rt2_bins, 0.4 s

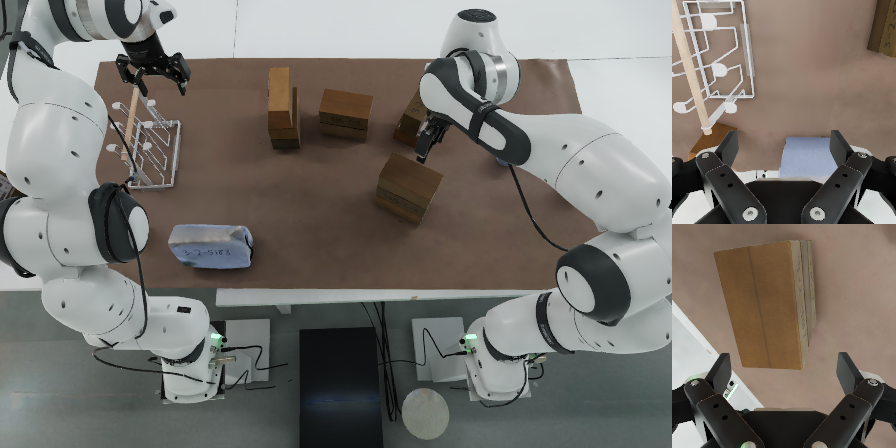R 408 -213 233, -24 9 -97, 78 -58 -24, 88. L 525 424 316, -16 0 -99, 1 -100 0, 88. Camera -140 10 1135, 37 1 -93, -1 -100 -1

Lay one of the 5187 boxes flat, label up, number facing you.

0 123 141 113 133 127 138 0 128 128 128 128 128 128 1
